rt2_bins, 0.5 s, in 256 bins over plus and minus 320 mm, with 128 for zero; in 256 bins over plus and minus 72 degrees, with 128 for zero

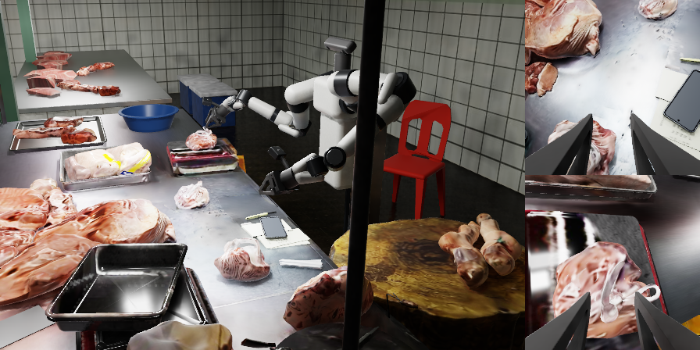R 330 -664 211, 62 -43 -66, -27 -90 34, 41. L 399 301 237, 49 -67 -56, -86 -47 -20, 35. Camera 931 1690 831, -33 -88 -34, -94 35 0

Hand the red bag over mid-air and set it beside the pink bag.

0 130 126 116 128 129 126 137 128 128 128 128 128 128 152
